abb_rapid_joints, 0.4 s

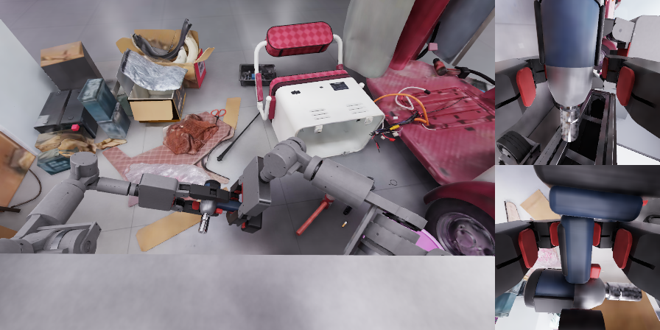R joints 141 -113 32 38 49 -67 -43, 491 69 225, -1 43 -90, -100 -1 1, 3. L joints -112 -87 84 -49 -67 88 17, 484 104 300, 1 -92 -38, -2 -38 92, 106. Torso joints 134. Base. Camera 139 0 1066, 57 0 -82, 0 -100 0
T_ROB_R: MoveAbsJ [141.2,-112.8,31.8,38.4,49.1,-66.7,-42.6], vmax, fine, tool0;
T_ROB_R: g_MoveTo 3.0;
T_ROB_L: MoveAbsJ [-112.5,-87.3,84.4,-49.3,-67.0,88.5,17.3], vmax, fine, tool0;
T_ROB_L: g_MoveTo 106.0;
Set_torso [133.8];
Set_base [0.0,0.0,0.0];

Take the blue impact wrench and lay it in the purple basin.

T_ROB_R: MoveAbsJ [141.2,-112.8,31.8,38.5,49.1,-66.6,-42.6], vmax, fine, tool0;
T_ROB_R: g_MoveTo 0.0;
T_ROB_L: MoveAbsJ [-112.6,-84.4,83.1,-50.2,-68.4,91.9,16.8], vmax, fine, tool0;
Set_base [0.0,0.0,-0.1];
